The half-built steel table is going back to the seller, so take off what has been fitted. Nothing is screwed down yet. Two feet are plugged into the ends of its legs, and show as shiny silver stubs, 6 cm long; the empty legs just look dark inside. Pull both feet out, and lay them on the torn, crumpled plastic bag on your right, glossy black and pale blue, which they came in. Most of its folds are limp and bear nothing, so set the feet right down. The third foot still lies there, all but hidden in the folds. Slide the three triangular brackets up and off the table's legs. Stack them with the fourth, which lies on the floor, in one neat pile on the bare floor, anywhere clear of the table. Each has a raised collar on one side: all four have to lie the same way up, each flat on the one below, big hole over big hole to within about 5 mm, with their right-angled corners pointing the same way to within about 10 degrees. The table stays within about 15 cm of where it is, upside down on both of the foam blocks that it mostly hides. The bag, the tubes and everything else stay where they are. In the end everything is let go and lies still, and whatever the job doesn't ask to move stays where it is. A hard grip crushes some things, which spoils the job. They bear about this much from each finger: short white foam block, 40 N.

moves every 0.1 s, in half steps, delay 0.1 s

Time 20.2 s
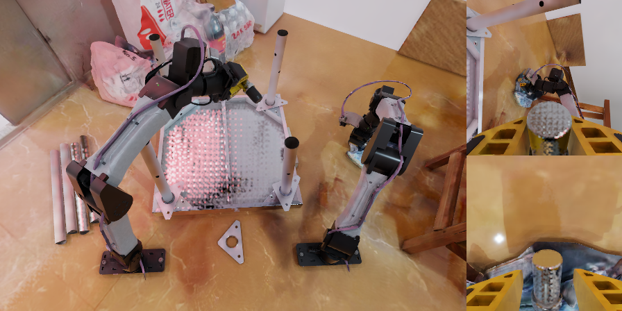C559 R624712401501598519551484584041 L511628384577538551540409508027

R454422496506510508500 L505488504
R454418496508512509500 L503490503
R446404497513514513500 L503492503
R434400495516516518500 L502496501
R425402490518520522500
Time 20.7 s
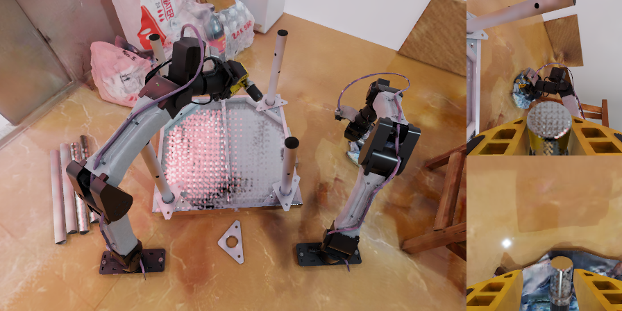C559 R616704400496598518556487582041 L511627385578536552539408506027

R441420490515516520500
R437428485511518522500
R434432482511520525500
R424428476511520527500
R434430479511516522500
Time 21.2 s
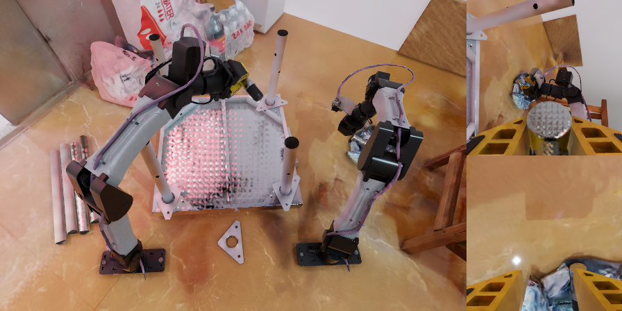C559 R604693397484596524566492575041 L511627385578536552539408506027

R436422483512518523519
R434424482512520526519
R427422476511520530510
R437432479511516525500
R438426480512516526500
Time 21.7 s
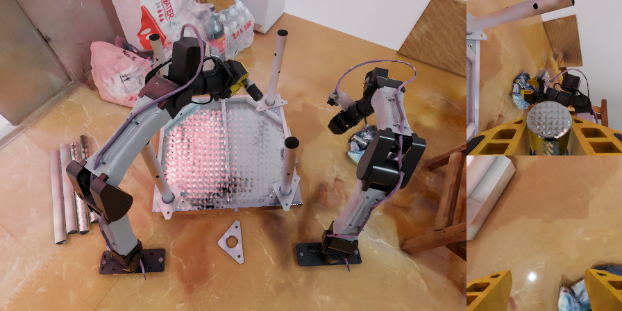C559 R594683394475592530573498568060 L511627385578536552539408506027

R435426478512518526500
R429420473514520530500
R440428479512516526500
R442424483514514527500
R442424483514516527500
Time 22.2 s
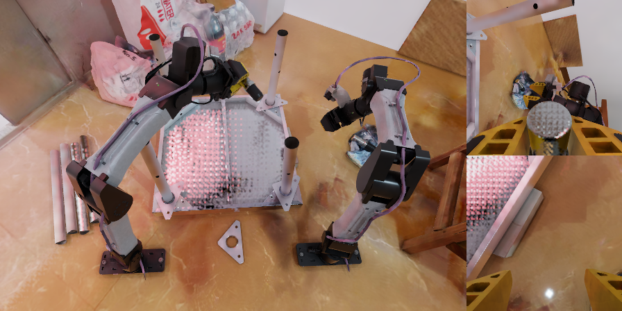C559 R584673389465586536579506561060 L511627385578536552539408506027

R432420475514516530500
R443428478515512526500
R444420483517512527500
R443420484517512530500
R436416481517512532500
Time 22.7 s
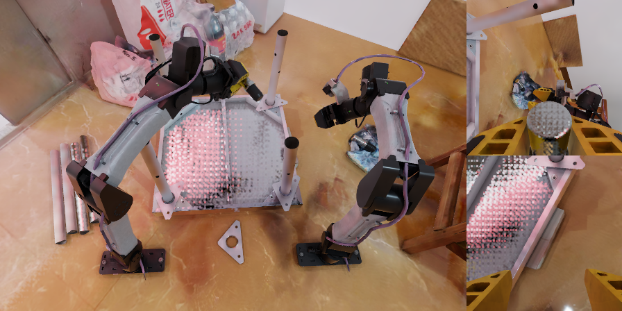C559 R575663384456579542582516555060 L511627385578536552539408506027

R444426483517510527500
R446420484518510528500
R444420483520510529500
R437414479519508534500
R449422484518506528500
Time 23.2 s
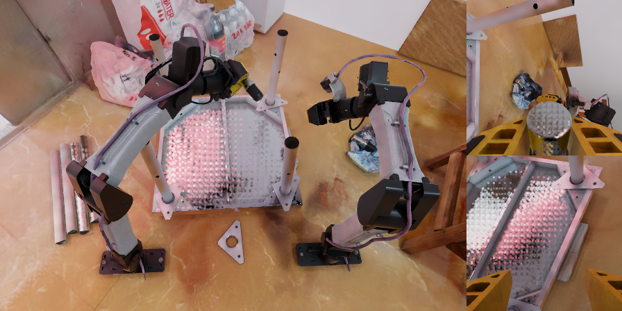C559 R563653378446568548581529551060 L511627385578536552539408506027

R449418484520504529500
R446418484521504531500
R435414478522502533500
R449420484521502528500
R447416485521500531500
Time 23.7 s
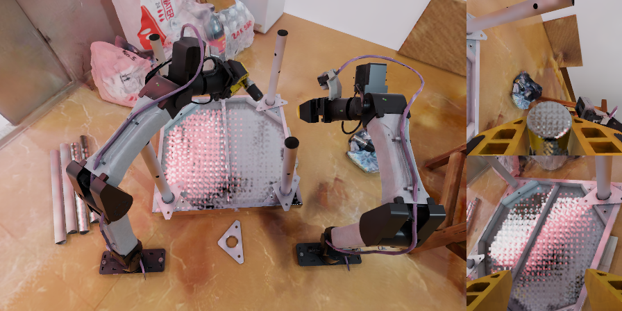C559 R553643373436556553576539551060 L511627385578536552539408506027

R443416487520498532500
R430414481520496535500
R443422484520496529500
R446424487521496528500
R448430494520496527500
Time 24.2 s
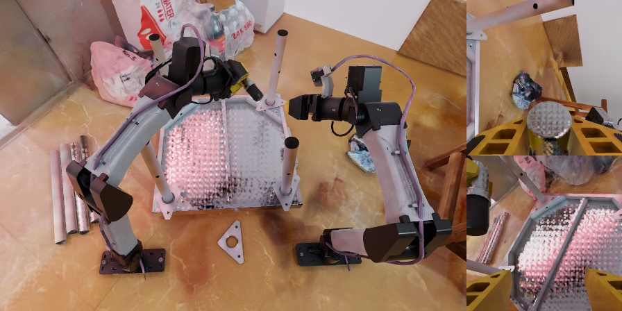C559 R543635370427543553568550554060 L511627385578536552539408506027

R445436494518494525500
R451440493516494524500
R463440495519496521500
R469442493519498518500
R479446493520500514500
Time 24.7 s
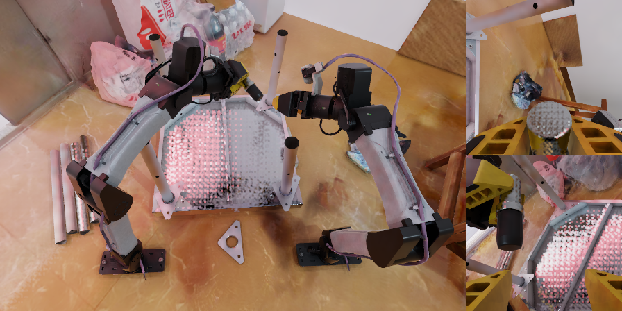C559 R534632370421535550560557556060 L511627385578536552539408506027

R484450494518500512500
R485456496520500511500
R483460496518500510500
R481460495518498510500
R483458496518500510500
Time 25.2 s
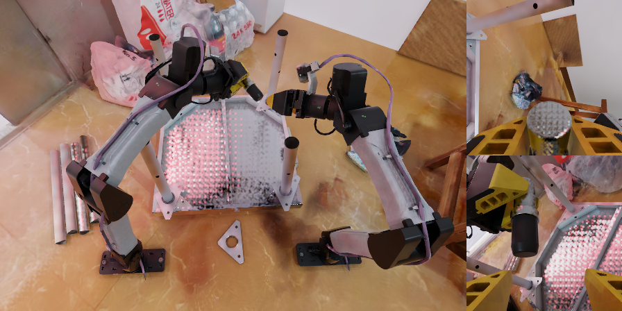C559 R530631369418531548556559557060 L511627385578536552539408506027

R488460498518500510500
R494464501516502508500
R500464500518502507500
R500464500516502506500
R501466498517502504500
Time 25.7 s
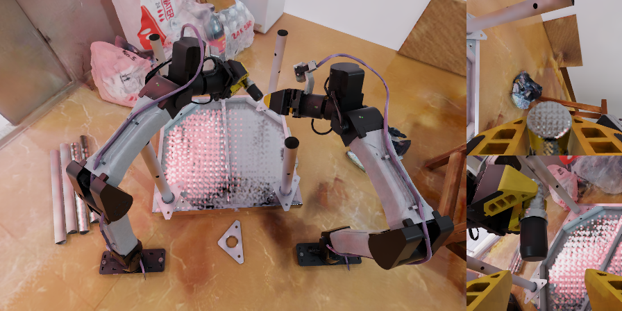C559 R528630369417529547554561558060 L511627385578536552539408506027

R501466498517502504500
R500470497515502504500
R501474498513502503500
R500484500509502502500
R500496503
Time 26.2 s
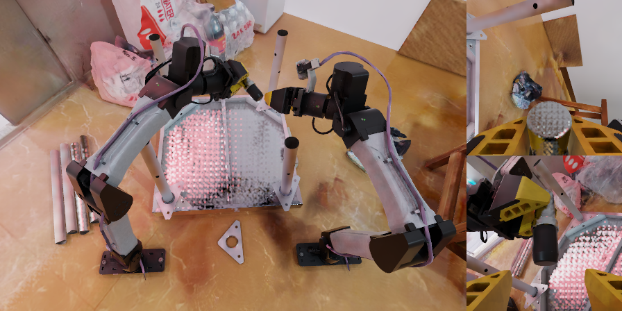C559 R528626368416524549553558562060 L511627385578536552539408506027

R502504504
R500506503
hold
hold
hold
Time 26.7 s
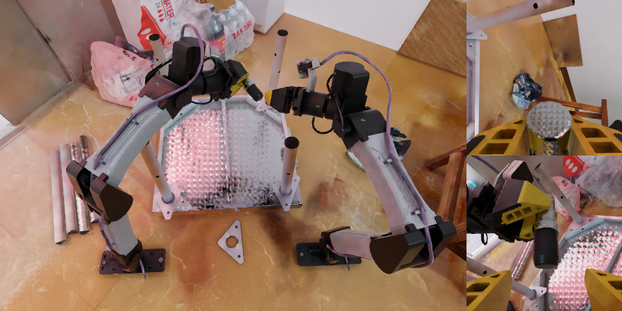C559 R528625369417523550554557562060 L511627385578536552539408506027

R489506507
R478508511
R466514519498500499495
R461518528497502500495
R465522533
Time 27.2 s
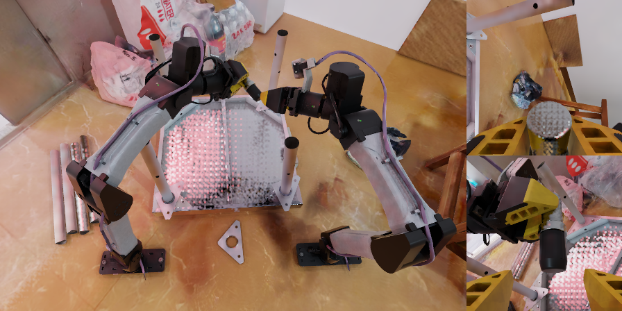C559 R524626369416523549553557563057 L511627385578536552539408506027

R472518531
R482512524
R485508521500504500495
R486508520500504500495
R483512520
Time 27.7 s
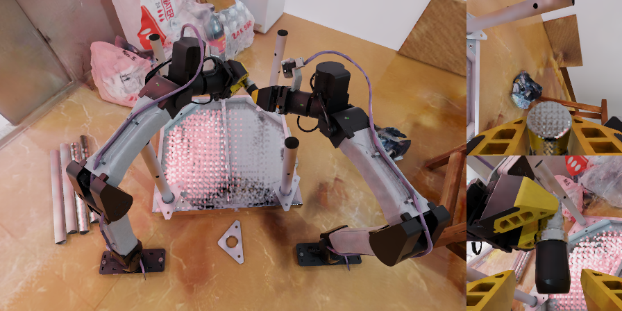C559 R519627372417523550554557562051 L511627385578536552539408506027

R483514520
R482514522
R485512519
R490510515
R494506513
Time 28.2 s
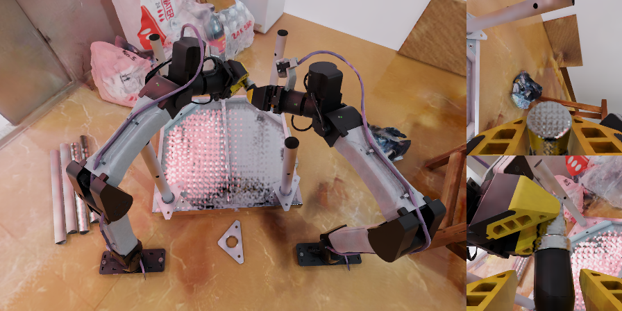C559 R517629373417523550554557562051 L511627385578536552539408506027

R497504510
R497506510
R498504509
R498502506
hold
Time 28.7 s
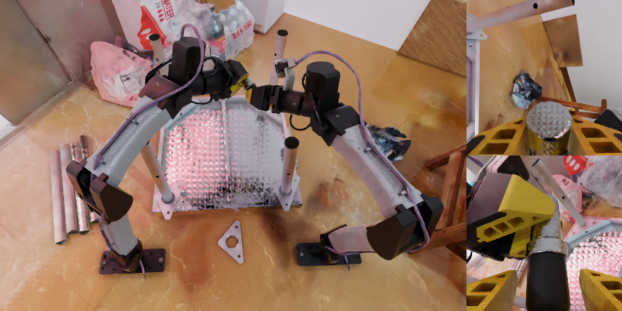C559 R516630374417524551554558561051 L511627385578536552539408506027

R500496500
R500494500
R500494500
R500496500
R500496500
R500496500
R500496500
R500496500
R500496500
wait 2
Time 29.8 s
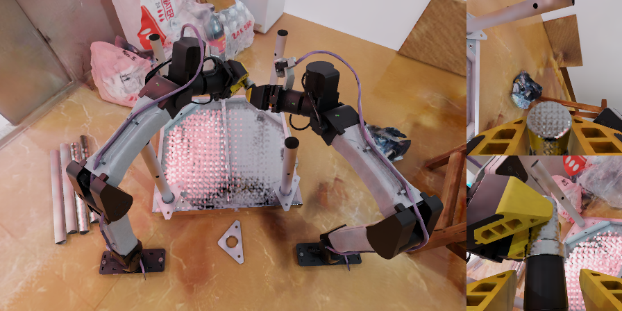C559 R516630375417524551554557561051 L511627385578536552539408506027

hold
hold
R500500500500500500460
R500500500500500500460
R500500500500500500468
R500500500500500500475
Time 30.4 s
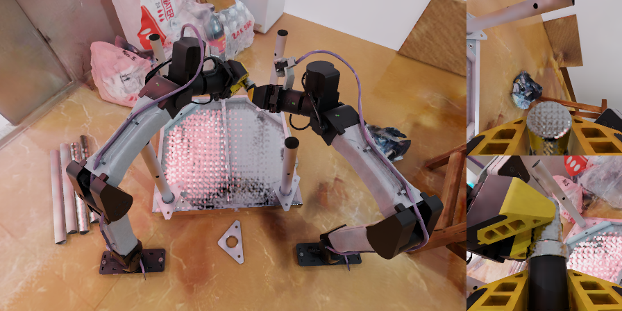C559 R516629375417524551554557562026 L511627385578536552539408506027

R500500500500500500475
R500502500500500500475
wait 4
L500500500498500499526
L500500500498500499526
L502500501500500500523
hold
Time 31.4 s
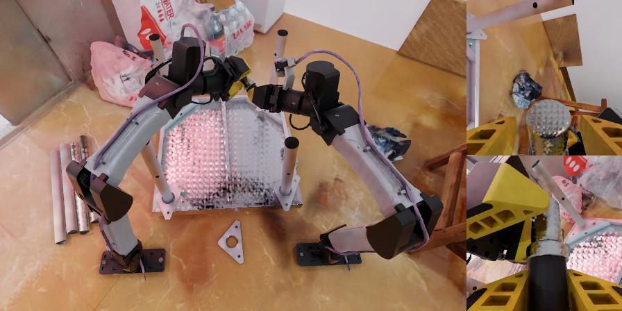C559 R516629375417524551554557561026 L512627384578536551539408506051

hold
L500504503
L500506503
L500506503
R522512511498504499490 L482498488
R546524523497508497490 L463492472
R565538528494514495490 L457496449501506506500
R576544527494520495490 L455494429505510509500
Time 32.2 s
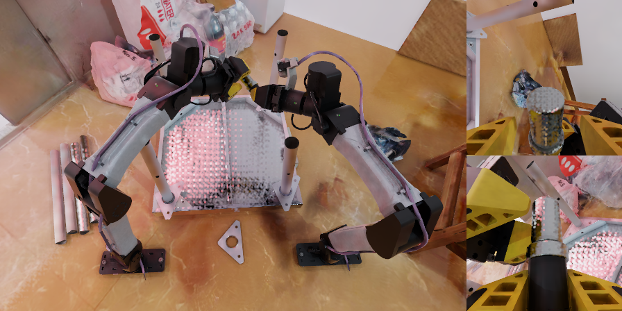C559 R521633378420526555558558557026 L510627382578536551539408506051

R571542517494518495490 L457498423508514512500
R573538509495520493490 L471518422509520518500
R576530506499522492490 L486540423509524523500
R578530502499526489490 L498554423508526525500
R559520497499520492490 L501552439505522522500
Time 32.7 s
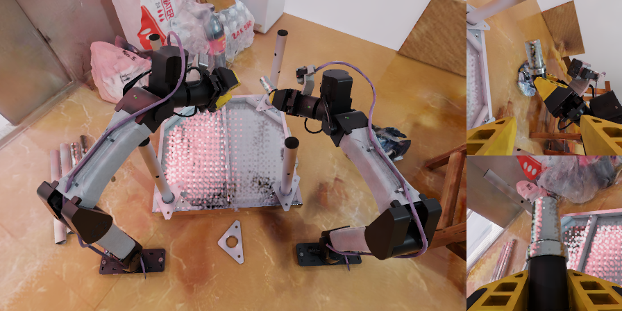C559 R536643382431533564568560542026 L504626368580538546545411495051

R559528497498520490490 L503548437506522521500
R566536495496522489490 L500544438511524522500
R578548497496526486490 L500550428512526523500
R563534495497520487490 L498540439509522520500
R562534494497520487490 L497542441509522520500
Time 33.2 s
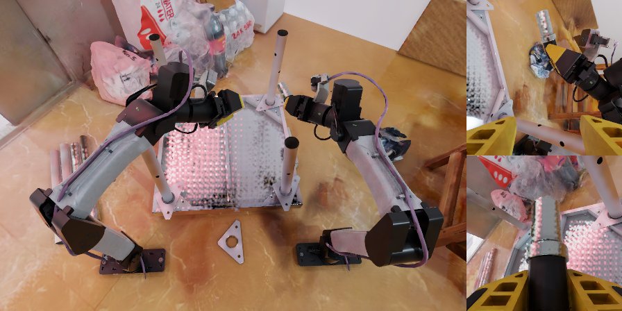C559 R548652383444540572577558528026 L506633357581545537553417483051

R564536491499520486490 L497546443509522520500
R576546490496524483490 L498558436509526523500
R560534490499518486490 L498548446508522519500
R559532492499518486490 L496546448509522520500
R561538488498518483490 L495546447509522520500
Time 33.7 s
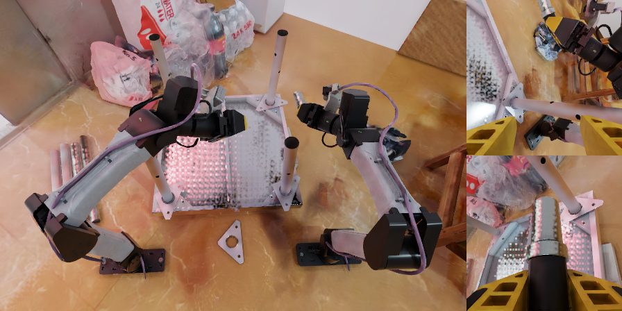C559 R559659383455546577583554516026 L507639349581550530557423472051

R574544489498522480490 L494554438509526523500
R560532490501518483490 L492548450509520520500
R560530490502518481490 L489548454509520520500
R562530491502518478490 L489550454511522522500
R574536491501520477490 L491554448511524525500
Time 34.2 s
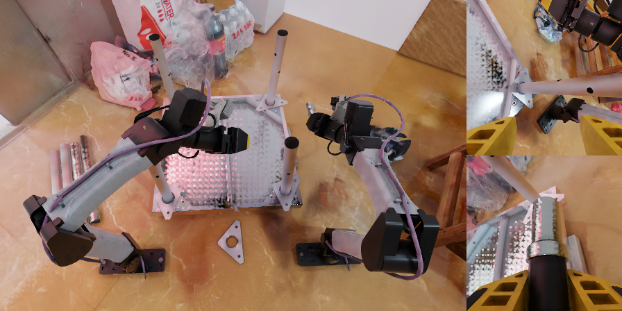C559 R570669381469553579588547502026 L508645340580556522559431459051

R560526493501516480490 L489548457509520520500
R562528491502516478490 L488548459509520520540
R564532491501516477490 L486550457511522522540
R576540490500520474490 L485554452511524525524
R563528493501516477490 L486548457509520520500
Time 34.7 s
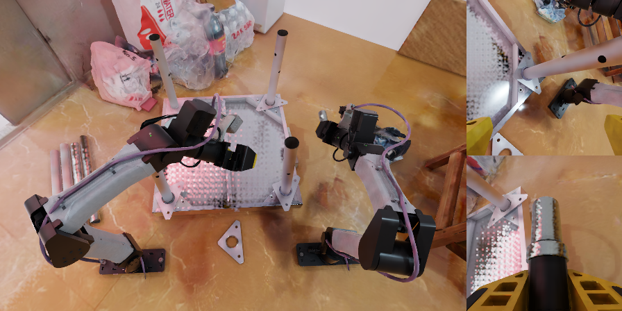C559 R583679379487559580592536488026 L509652332577562513558440445092

R563528495501516477490 L483548460509520520500
R568530496499516476490 L481548461511522522500
R580544494498520475490 L482552456512526523500
R566540492497516479490 L482546462509522520500
R567538491497516479490 L481548463509522523500
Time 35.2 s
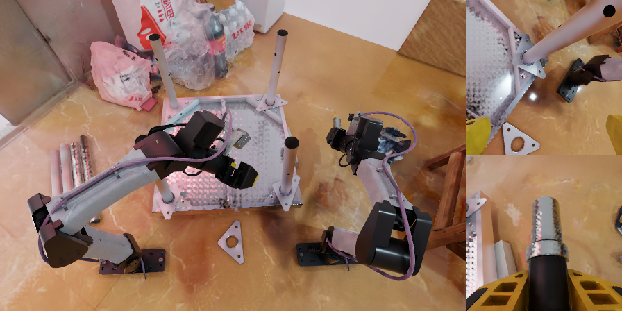C559 R595687377504562579594525476026 L508659325573568507554449433093

R573532493498516477490 L481550463509522523500
R583536493496520476490 L480556458511526525500
R568530494495516481490 L481554466508520522500
R567528491495518481490 L479556469509520523500
R574526489497520479490 L479554469509522523500
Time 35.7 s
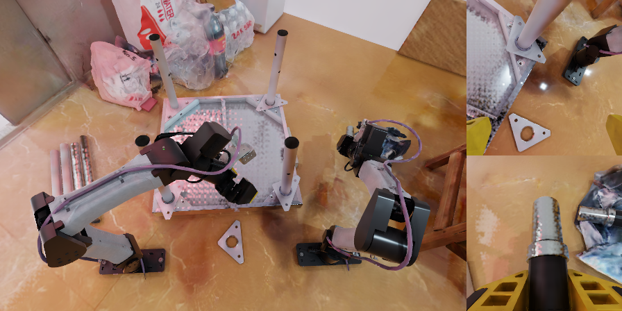C559 R605693375517563576593516466026 L508663320568573503549458424093

R587532486497524479490 L478558464510526526500
R571528486497520482490 L479554469507522524500
R572524485498520483490 L479558472507522526500
R575520484498522483490 L478564474508524528500
R589524480498526483490 L477568468509526530500
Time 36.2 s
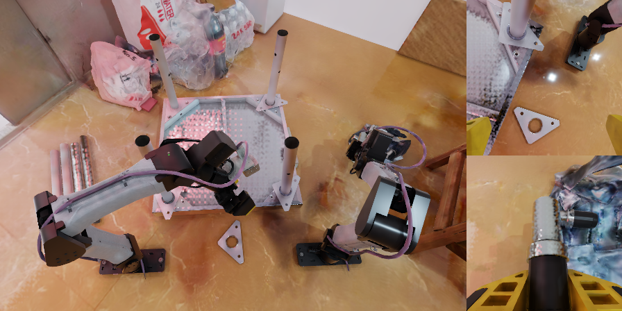C559 R619699373534563570587506452026 L507668314562578499539468414093

R572520482497522485490 L476562472507522526500
R569526482499520486490 L475564471510526529500
R571530483499520486490 L471570469512532533500
R560528484499518489490 L475566471509528530500
R546534491499512492490 L470572470510532535500
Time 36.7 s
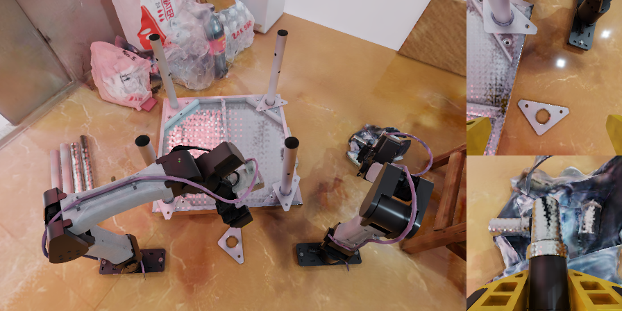C559 R631705370546562564581501441026 L506674310555584496528477407093

R530536504501506493490 L469574469513536534500
R527546512501504493490 L466580466515542538500
R524552512499502494490 L462582464517546540500
R521534507502502494490 L460582470518546541500
R517514504504502493490 L458580473518546541500
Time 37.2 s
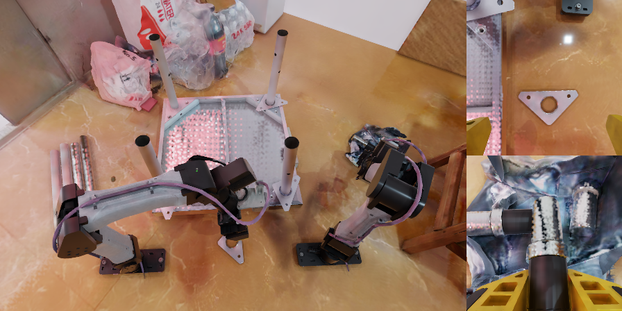C559 R636717371549563561578499438026 L505684304540591494505491401093

R512498502504502493490 L459578477518546541500
R508496499 L457578480518546544500
R507500495 L456578484518548544500
R504504493 L455576486518548544500
R502508491 L455572491518548544500
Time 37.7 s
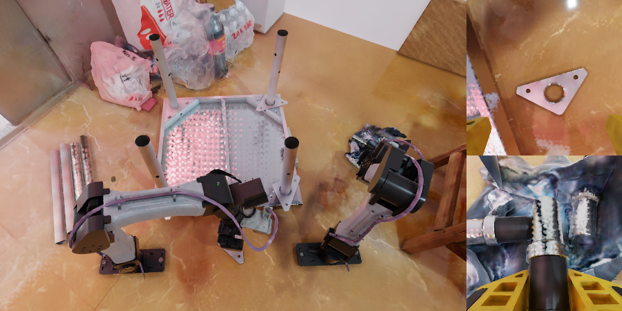C559 R637716372551559563578499437026 L503695301522597496477502403093

R502508491 L457568493518548544500
R502506494 L456566497517546542500
R503504497 L459556500517542540500
L462544502513534534500
L463536503511528530500
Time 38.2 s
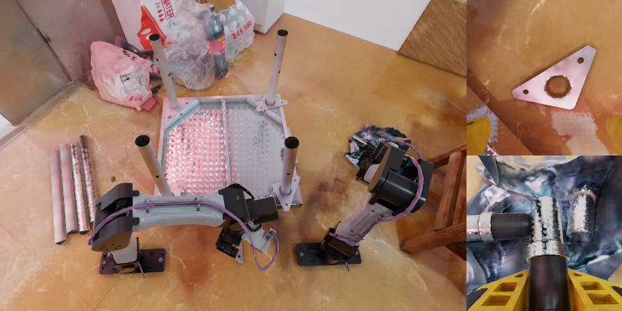C559 R637716371551560562578498437026 L502704300507600503454506412093

L465530505510524529500
L466528503508520528500
L467528502508520528500
L465526502505518528500
L465522502505516525500
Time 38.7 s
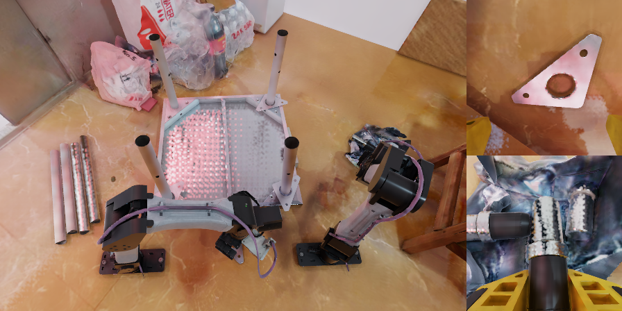C559 R637716371551560561578498437026 L501709301500600508442507419093

L465516502504512524500
L466514500502510523500
L467512499501508521500
L466512498502506520500
L464510499500504518500
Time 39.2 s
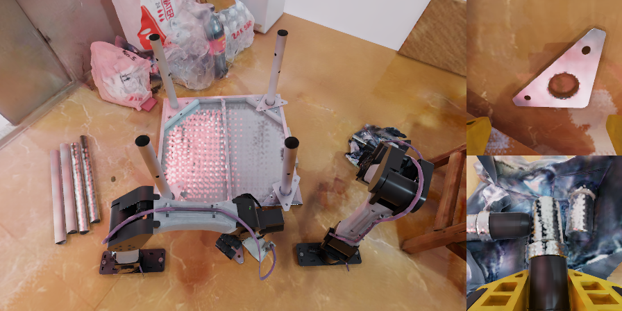C559 R637717371551560561578498437026 L501711302497599511437506423093

L466508498500502518500
L464508499500502518500
L464508499500502518500
L467508499499502517500
L474508497499502514500
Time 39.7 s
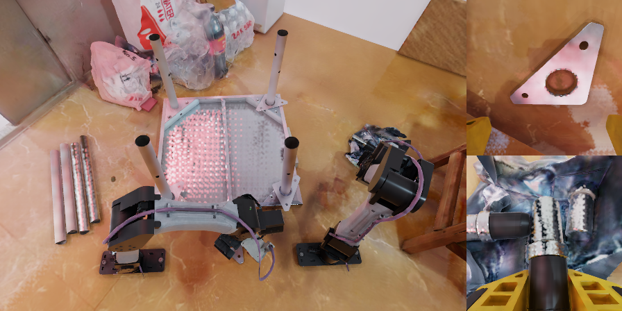C559 R637717371551560561578498437026 L499711302493599511436504423093

L481506498500500510500
L488502498
L496500499
hold
hold
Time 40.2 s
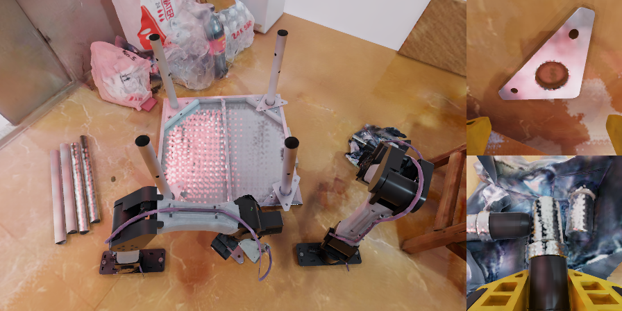C559 R637717371551560561578498437026 L497711302489599511435501424093

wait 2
R500500500500500500516 L500504500500508497500
R500500500500500500516 L498508499501516498500
R500500500500500500514 L498514499501532498500
L501514498501544496500
R495486496 L506514499499554494500
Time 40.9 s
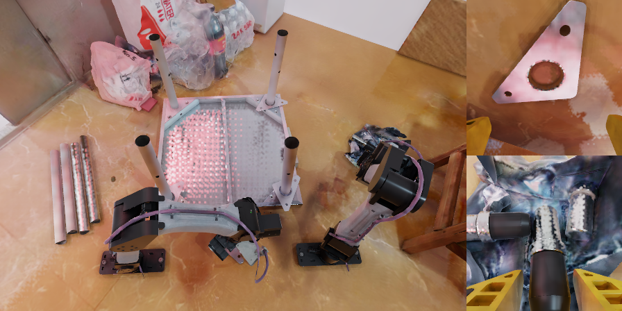C559 R637717371551560561578498437041 L495714301487598512430499429093

R494470492 L508510499499558492500
R483446489500498503500 L513504500500560487500
R473422488502496504500 L516502500500562487500
R455426507505490509500 L517500501500558487500
R436442527506486518500 L518500500500556487500
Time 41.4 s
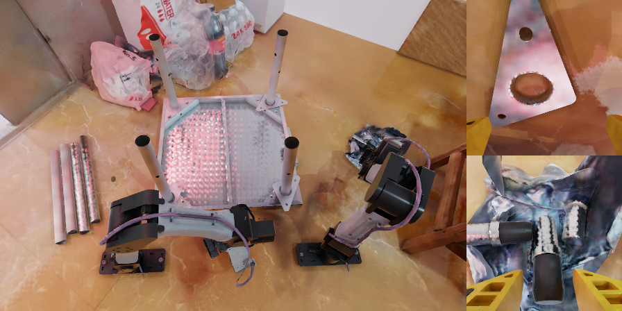C559 R636708370552558562578498437041 L494719301489598514410496456093

R434468533505484522500 L517498501500546487500
R423480540505480528500 L516496500500540487500
R422480542507480529500 L517496501500534487500
R417472551510480532500 L516498500500532487500
R433470540511484525500 L516496500502524488500
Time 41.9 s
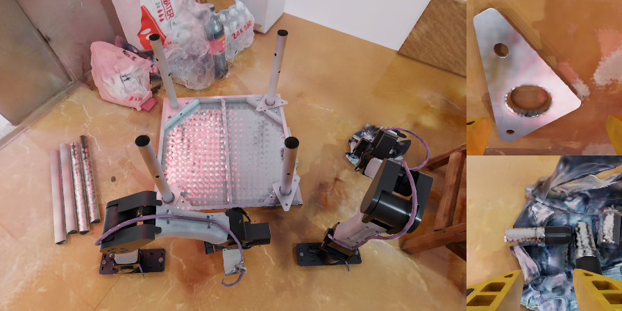C559 R626703377539561569583509445041 L494721301493599515402497480093

R434468539511484527500 L516496500502518488500
R428470539511482530500 L517498501502514488500
R419464547512480533500 L514502501500510490500
R410460553513478534509 L513506500500508490500
R408464551512478539508 L513510500500506490500
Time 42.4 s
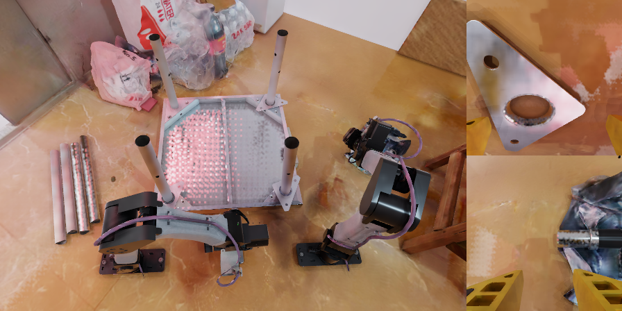C559 R615698386523560577585525454042 L494724301496599516401498489093

R416474545508480538505 L513512500499504492500
R416478545507480542500 L513510500499502492500
R414480548506480544500 L513508500499502492500
R423482540504482539500 L508510499
R423478546506480544500 L507508501
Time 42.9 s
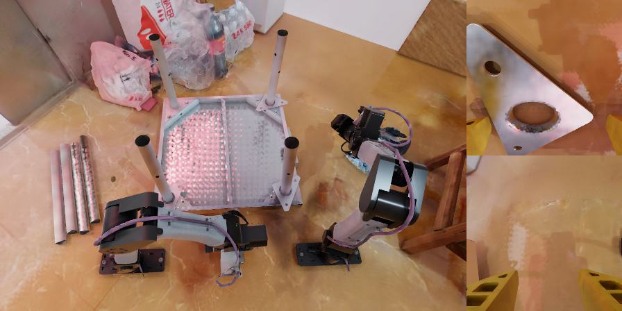C559 R602692397501555583582548468049 L495726301499599516400500490093

R424476548506480546500 L507504501
R436480540504482539500 L507504501
R432478545507480542500 L506504499
R431472552510480547500 L504504501
R432470563514478553500 L504502501
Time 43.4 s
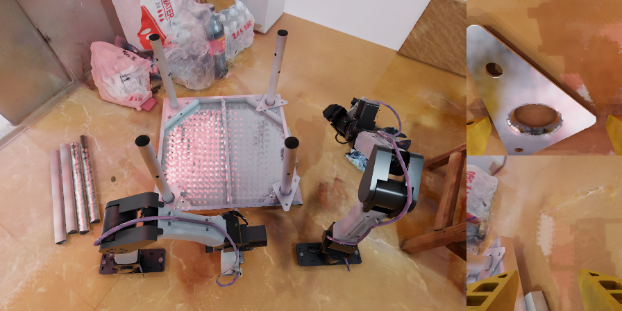C559 R594690405483551584572565475049 L496726301500599516400501491093

R431466568517476555500
R435464566518476557500
R438464563518474557500
R439464556518472557500
R436466549518472557500
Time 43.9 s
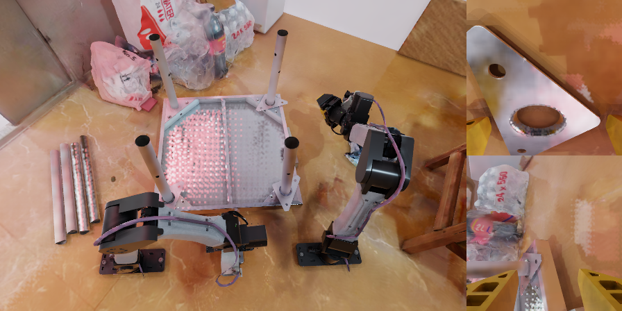C559 R586690418461536585549586486049 L496726301501599516400502491093

R433468538517468555500
R427470528515466554500
R443468515512472539500
R445468504512474533500
R450468498511476527500
